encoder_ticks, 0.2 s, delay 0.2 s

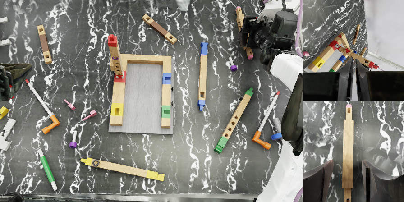R joints -6 132 87 13 -12 -8, 598 -345 44, 85 12 -51, 14 -99 1, 50. L joints 5 60 55 -30 10 -80, 329 269 256, 81 -10 -57, 56 -13 82, 0. Camera 61 -27 803, 34 0 -94, 4 -100 2
1979,3551,3036,2200,1908,1951,50,2110,2733,2677,1703,2164,1137,0

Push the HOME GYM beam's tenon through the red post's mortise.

1984,3589,3074,2208,1906,1952,51,2110,2733,2677,1703,2164,1137,0
